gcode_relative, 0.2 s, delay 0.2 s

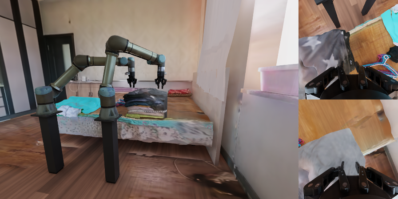R 444 -670 317, -1 1 -100, -43 -90 -1, 43. L 509 -333 319, 3 -1 -100, 42 91 1, 45. Camera -887 -803 438, 97 18 -18, 19 -98 0

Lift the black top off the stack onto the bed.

T1 G91 G1 X-0.2 Y-0.6 Z-1.7 A0.0 B0.0 C0.0 S43.7
T2 G91 G1 X0.0 Y0.0 Z-2.0 A0.0 B0.0 C0.0 S44.3
